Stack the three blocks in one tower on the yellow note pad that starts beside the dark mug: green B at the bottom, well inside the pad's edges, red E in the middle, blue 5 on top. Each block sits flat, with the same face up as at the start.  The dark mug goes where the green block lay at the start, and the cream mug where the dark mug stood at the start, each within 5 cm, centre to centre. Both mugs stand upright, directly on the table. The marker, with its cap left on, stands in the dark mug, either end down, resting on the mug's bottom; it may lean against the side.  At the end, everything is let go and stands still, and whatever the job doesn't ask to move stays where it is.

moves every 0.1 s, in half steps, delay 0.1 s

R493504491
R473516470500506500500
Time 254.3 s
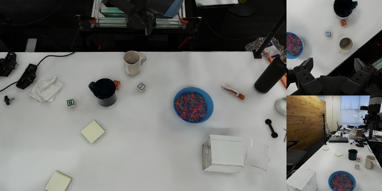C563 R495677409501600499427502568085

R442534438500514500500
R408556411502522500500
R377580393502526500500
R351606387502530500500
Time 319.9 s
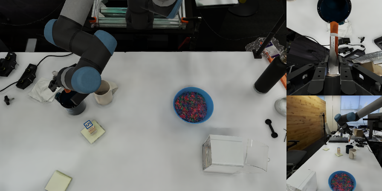C563 R418704374444568547436500423017

R500504502
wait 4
R500514500
R500526500
R502534498
R502534498
R502534498
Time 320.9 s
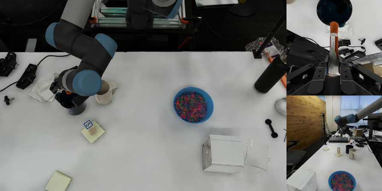C563 R418708374444568547436500423017

R502536500
R502534500
R502524500
R502522498
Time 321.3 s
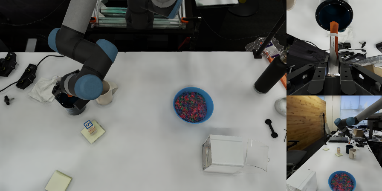C563 R418714374444568547436500423017

R502526498
R502534498
R504536499
R504536499
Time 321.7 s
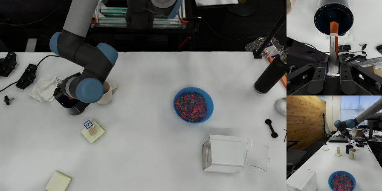C563 R418719373444568547436500423017

R504536497
R504534497
R504522497
R504524499
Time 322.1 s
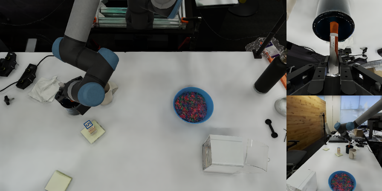C563 R418725373444568547436500423017

R502526498
R504534497
R504532497
R504532497
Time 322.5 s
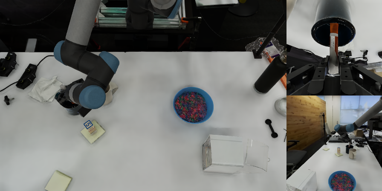C563 R418729373444568547436500423017

R502528498
R504526497
R504522499
R504522499
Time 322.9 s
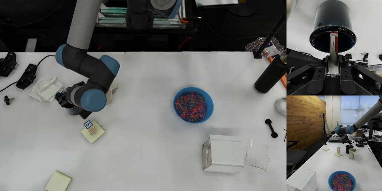C563 R418734373444568547436500423017

R502518500
R502518500
R502512500
R502510500
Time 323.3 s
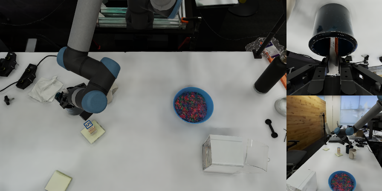C563 R419737373444568547436500423017

R502506500
R502506500
R502504500
R502502500502498500518
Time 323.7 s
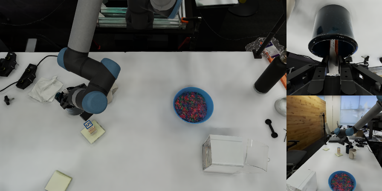C563 R419738373444568547436500423017

R502500500502498500518
R502498500500500500518
R502498500500500500512
R502486500
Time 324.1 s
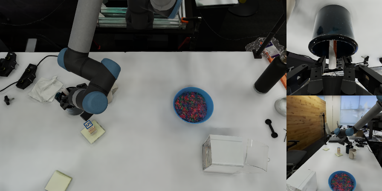C563 R419738373444568547436500423035

R500472500
R500462498
R499472496
R499482496
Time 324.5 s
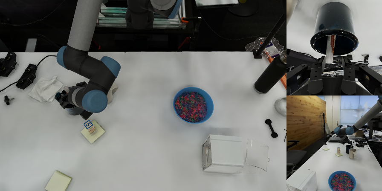C563 R419735373444568547436501423036

R500492498
R499492496
R499492496
R499492496
R500494498
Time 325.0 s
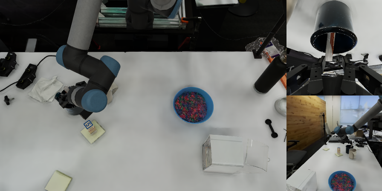C563 R419734373444568547436501423036

R500496500
hold
hold
hold
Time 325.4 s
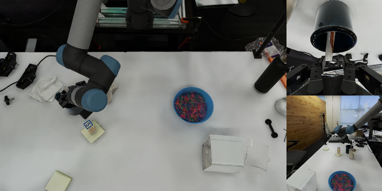C563 R419733373444568547436500423036

R502488498500500500540
R504476497500500500540
R503466495500500500540
R503466495500500500536
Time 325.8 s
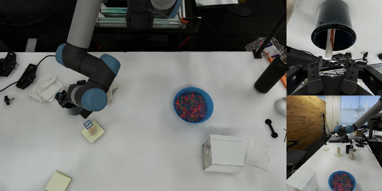C563 R419731373444568547436500423054

R503466495498500500525
R506472497498500500513
R506472497
R505472495
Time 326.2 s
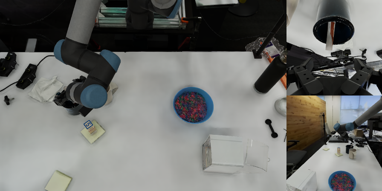C563 R420725372443568547436500423085

R503466495
R503466495
R505466495
R505474495
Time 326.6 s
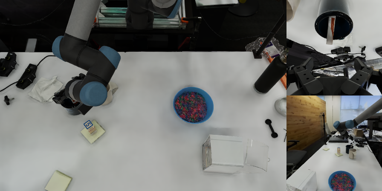C563 R420719372443568547436500423085

R504486497
R500496500
hold
hold
